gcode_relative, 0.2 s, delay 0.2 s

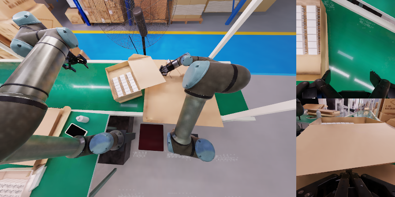R 630 -39 73, -26 85 -47, 96 29 0, 0. L 502 557 281, 0 0 -100, -45 89 0, 88. Camera 83 2 776, 37 5 -93, 5 -100 -4

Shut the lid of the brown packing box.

T1 G91 G1 X0.7 Y-0.9 Z18.1 A0.0 B0.0 C0.0 S0.5
